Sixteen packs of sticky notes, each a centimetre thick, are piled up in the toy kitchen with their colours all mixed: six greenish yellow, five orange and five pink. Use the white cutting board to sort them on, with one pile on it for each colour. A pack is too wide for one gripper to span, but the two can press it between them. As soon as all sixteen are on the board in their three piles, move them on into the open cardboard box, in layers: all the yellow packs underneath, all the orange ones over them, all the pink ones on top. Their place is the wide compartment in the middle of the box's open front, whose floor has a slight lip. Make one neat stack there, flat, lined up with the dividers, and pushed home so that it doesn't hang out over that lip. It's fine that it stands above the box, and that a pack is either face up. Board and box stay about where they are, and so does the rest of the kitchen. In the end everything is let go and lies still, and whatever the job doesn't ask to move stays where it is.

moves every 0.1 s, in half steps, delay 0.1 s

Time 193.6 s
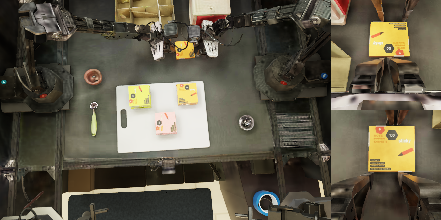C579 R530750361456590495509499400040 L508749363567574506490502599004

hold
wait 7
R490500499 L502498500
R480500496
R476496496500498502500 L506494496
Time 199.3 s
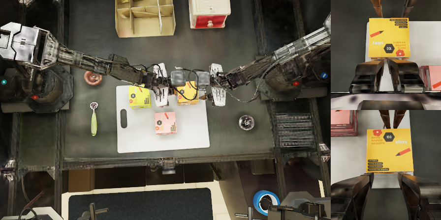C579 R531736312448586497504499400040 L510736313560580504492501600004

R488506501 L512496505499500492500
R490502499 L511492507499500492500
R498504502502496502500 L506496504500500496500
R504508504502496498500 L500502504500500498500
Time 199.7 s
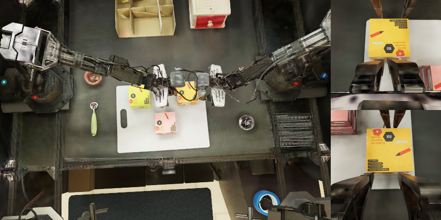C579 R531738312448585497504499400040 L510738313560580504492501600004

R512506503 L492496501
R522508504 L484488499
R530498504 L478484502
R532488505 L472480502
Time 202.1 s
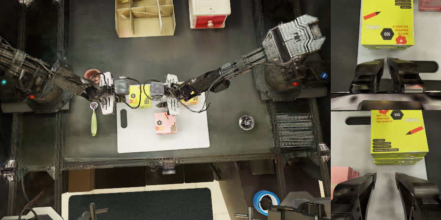C579 R489746305438579496504499400032 L460745307551586505490500599004

R482506501 L502526504
R478502502 L510518503502502502500
R480504504 L514508503500500500500
R486508505 L518500503498498498500
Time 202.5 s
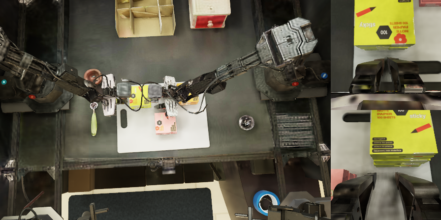C579 R487748304439579496506499400032 L461747306551586505492499600004

R492502505 L510502505
R496500504 L504506506
R498502504 L497508508
R500500504 L498508506
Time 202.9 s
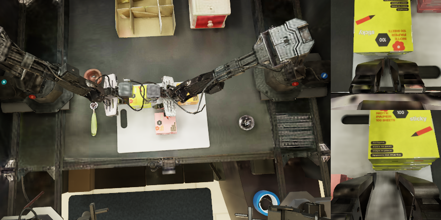C579 R486748304438578496506499400031 L463746306553585504492500600004

R500500504 L500508506
R500500506 L497508508
R500500506 L498506506
R502502504 L496504504
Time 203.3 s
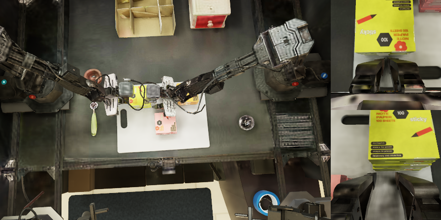C579 R486748304438578496506499400031 L463747307552585504491500600004

R502502504 L498504502
R500500504
R500500504
hold
hold
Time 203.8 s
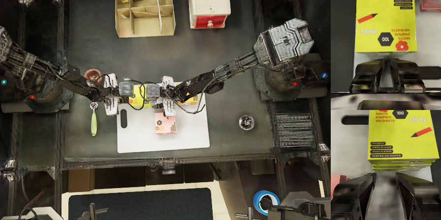C579 R486748304438578496506499400031 L463747307552585504491500600004

hold
hold
hold
hold
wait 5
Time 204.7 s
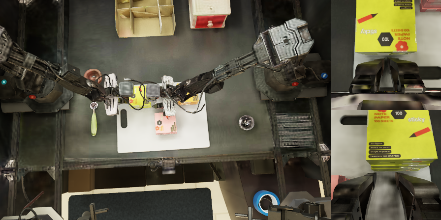C579 R486748305438578496506499400031 L463747307552585504491500600004

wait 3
L514498501
R498496498 L528498502
R494494500 L532492501500500496500
R490490499500500502500 L530486500500500494500
R482468501497500508500 L520482502500500494500
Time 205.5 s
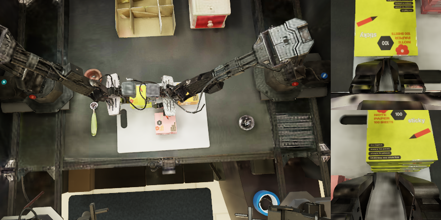C579 R486748305439579496505499400031 L465748307551586505491500600004

R472444498497498514500 L516478503498500494500
R472440498497498514500 L524466500499500492500
R472434496497500514500 L530456498499498490500
R480432502497500512500 L532446505497500488500
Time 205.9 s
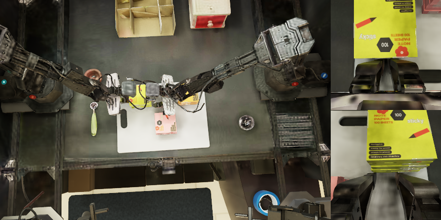C579 R485747306439579497505500400031 L464748307550586505490500600004

R487434511497500510500 L533436509497502486500
R489436535497500512500 L535442533497500486500
R490444553495500512500 L536448555497498486500
R493456584497500510500 L541456588497496486500
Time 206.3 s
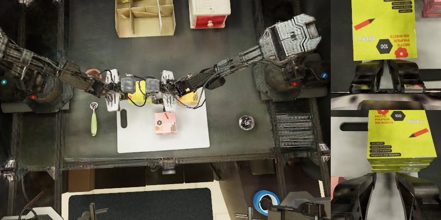C579 R486742311438579497507501400031 L465743312551586505493499600004

R494464598497502510500 L546460604497494484500
R493468568495506510500 L542464578497492484500
R496470576493506509500 L542466578497492486500
R492470546495502510500 L540470553499498486500
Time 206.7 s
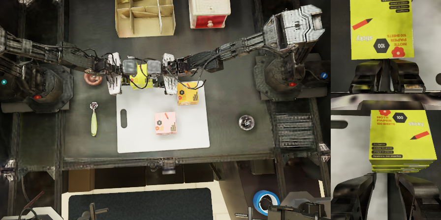C579 R487741325439579496508502400031 L466742326551586504495499600004

R496472578497504508500 L539472589499494488500
R494478598498502506500 L539476613499494488500
R493488612 L540478634497494488500
R490492604496504506500 L540480630497492488500
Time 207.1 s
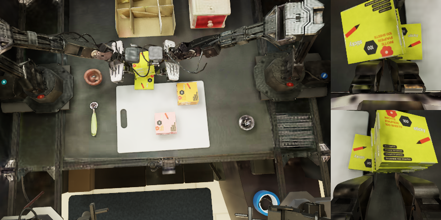C579 R489742343439579496509502400031 L468743342552585502497500600004

R487492591496504506500 L537484615499494490500
R485492567 L537486591501498490500
R484494551 L538482577503498488500
R482490531 L536482555503500490500
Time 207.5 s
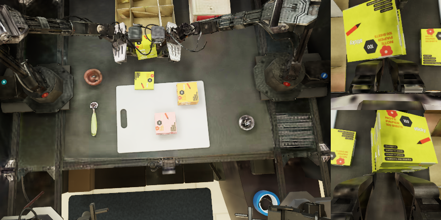C579 R491744359440580495507500400031 L470745359553585501495502600004

R479488516500498506500 L535480541503500490500
R478486502 L534474525503500490500
R476482494502498506500 L531472516503500490500
R475480488502496506500 L531470513505500490500
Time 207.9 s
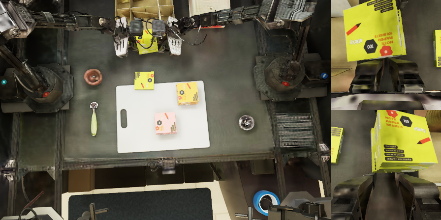C579 R491745363440580495507499400031 L470746363553585501494503600004

R475480484502496506500 L531470509505502490500
R477478486502498506500 L531470509505502490500
R475478486502498506500 L531468511505500490500
R475478484502498506500 L530470506505500490500
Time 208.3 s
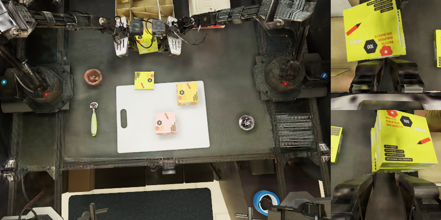C579 R491745363440580495507499400031 L470746363553585501494503600004

R475478484501496508500 L530470506505500490500
R475476484501498508500 L530470506505502490500
R475478484501498508500 L532470507505500490500
R475480482502498506500 L532468507505502490500
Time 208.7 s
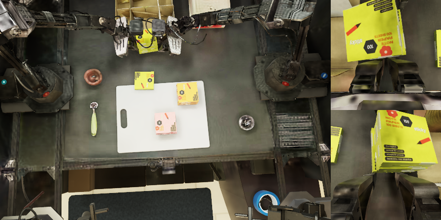C579 R491745364440580495507499400031 L470746363553585501494503600004

R475480482502498506500 L532468507505502490500
R479488480502498506500 L526480502503500492500
R481494480502498504500 L520488500503500492500
R486500479 L518490497503500492500
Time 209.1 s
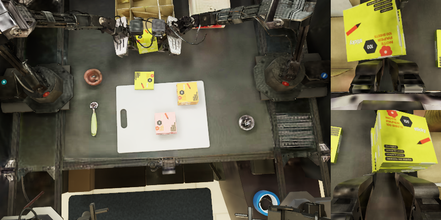C579 R491745364440580495507499400031 L470747363553585501494502600004

R492506477500498502500 L518492497502500494500
R494508477 L516494495
R494510477 L517494493
R494510477 L515496493
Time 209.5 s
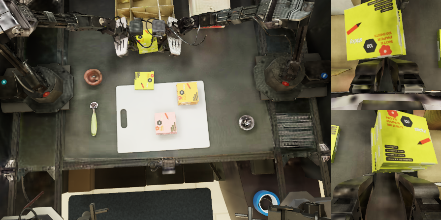C579 R491747364440580496506499400031 L470748364554584502493502600004

R494508477 L513498493
R494508479 L513500491
R494506479498498500500 L511500493
R497508482 L509498493500500498500
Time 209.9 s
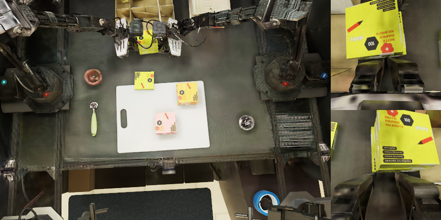C579 R491749364440580496506499400031 L470749364554584502493502600004

R501510484498500498500 L502498494
R503496488 L498494496
R507488491500500502500 L496490498
R509486493 L494488498
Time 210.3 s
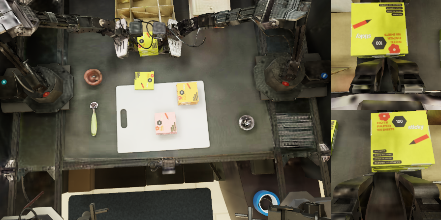C579 R492750363441580495506499400031 L470750363554584502493502600004

R513486493 L492488497
R515488493 L486486499
R518486495 L484484501
R514490501 L488486505
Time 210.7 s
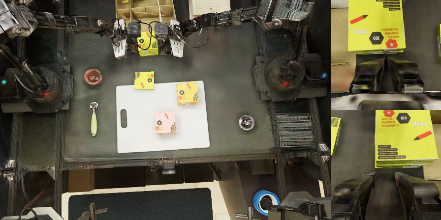C579 R494749362440580495507499400031 L468749363554584501493503600004

R508496505 L495486510
R504496504 L499488508
R504496500 L502488506
R504496502 L502488504
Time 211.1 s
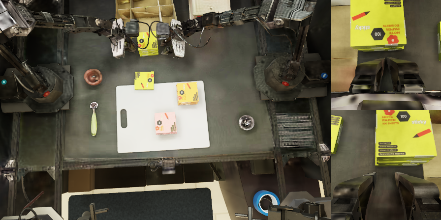C579 R495749363440580495507499400031 L467749363554584501493503600004

R504498500 L502488506
R504498502 L502488504
R504498500 L502492502
R502496500
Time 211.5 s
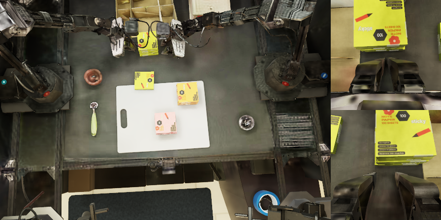C579 R495749363440580495507499400031 L467748364555584502493502600004

hold
hold
hold
hold
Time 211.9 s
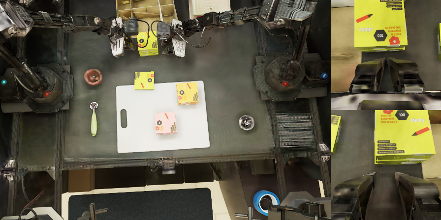C579 R495749363440580495506499400031 L467748364555584502493502600004

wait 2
R490486501 L508490503502498498500
R482476505 L511480507
R477484512502496500500 L511480515502496500500
R476492518502492500500 L515482519502496500500
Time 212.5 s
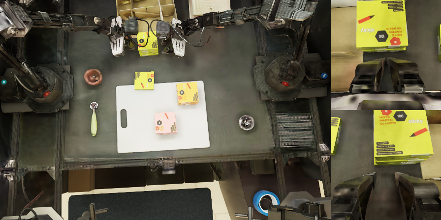C579 R495748363440580495506498400031 L467746365555584503492502600004

R478502522500492500500 L515494519502494500500
R482512525 L517504519500494500500
R483512517 L515510515
R485512507 L513510509
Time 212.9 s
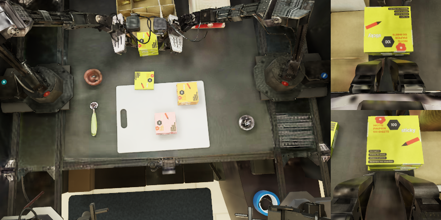C579 R492747366441580493509498400031 L468745367554584505490501599004

R490506499 L508510503
R494502498 L504508496498500502500
R494502498 L502506496
R494502498 L502508496
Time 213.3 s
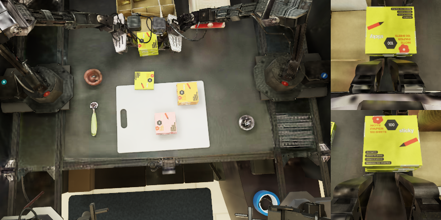C579 R492748367441580493509498400031 L469746367554584505489501599004

R494502500 L504506498
R494502500 L504506498
R494502500 L504506498
R494502498 L504504498
R494502498 L506502498
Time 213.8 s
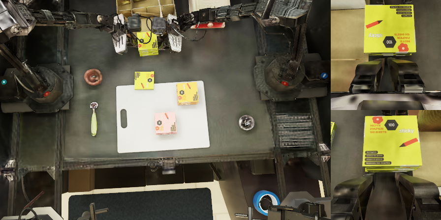C579 R491748367441580493509498400031 L469747367553584504489502599004

R496500498 L504500500
hold
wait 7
R496500496 L512500501
R494498496 L522500500
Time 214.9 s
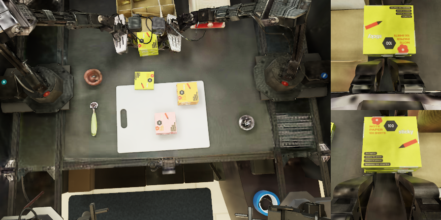C579 R491748367441580493509499400031 L470747367553584504489502599004

R491496489500496500500 L524496498502502498500
R485492485502496502500 L527490494502504496500
R475472482504494506500 L525480490504504494500
R470454476503494510500 L525472486504506494500
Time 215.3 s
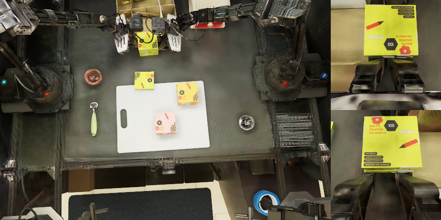C579 R491748367441581493510499400031 L470748368552585504488503599004

R470454478503494510500 L523472484504506494500
R470452476503494510500 L523470486505506492500
R468454473503496510500 L521470486505504492500
R466454473503496512500 L519470483503504492500
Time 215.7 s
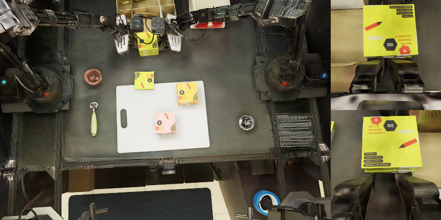C579 R491748367442581493510499401031 L470748367552585504489502599004

R466456471503496512500 L519472483505504492500
R466460469503496512500 L520472481504504494500
R468458473503496510500 L521472486505502492500
R468460473503496510500 L521474484503504492500
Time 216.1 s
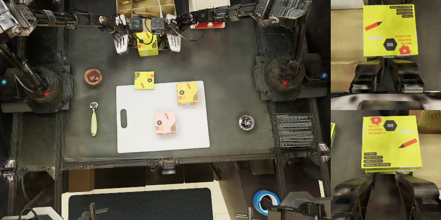C579 R491747366441581493510499400031 L469747366552585504489502599004

R468460473503494510500 L523474486503504492500
R470460478503494510500 L523474488503504492500
R470460476501496510500 L523474488505502492500
R470460478503496510500 L523474490505504492500
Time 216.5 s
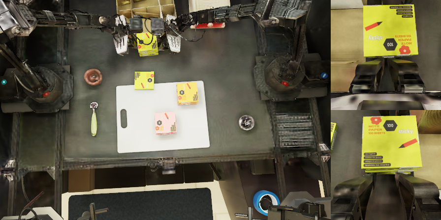C579 R491747366442581493510499401031 L469747366552585504489503599004

R470458478503496512500 L523474490505502492500
R470458478503496512500 L523474490505502492500
R470458478503496512500 L523474490505504492500
R470460478503496510500 L523472490505504492500
